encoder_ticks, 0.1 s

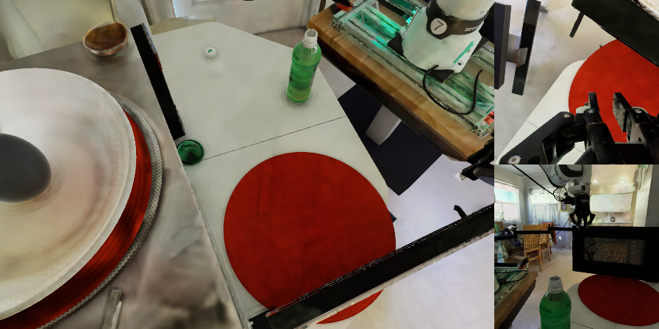R joints 5 -12 28 -141 3 129 105, 382 229 269, 1 -7 -100, 97 26 -1, 17. Camera 768 160 696, -28 -33 -90, -75 66 0
2102,1907,2361,438,2079,3516,3241,17

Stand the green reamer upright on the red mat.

2044,1901,2327,361,1952,3628,3154,38
